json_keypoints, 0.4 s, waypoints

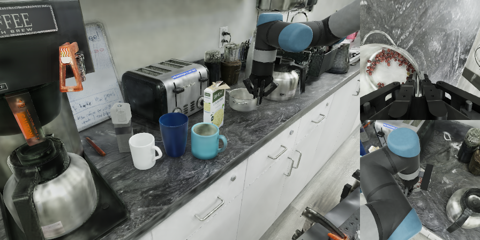R 561 -23 69, 0 1 -100, -91 -42 0, 5. Camera 37 636 438, 75 -44 -49, -52 -85 -3
{"arm": {"points": [561.5, -24.0, 188.7, 572.3, -18.1, 68.7, 550.2, -28.5, 68.7]}}

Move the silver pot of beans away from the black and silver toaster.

{"arm": {"points": [444.2, 80.0, 188.3, 453.2, 84.8, 68.3, 434.8, 76.2, 68.3]}}
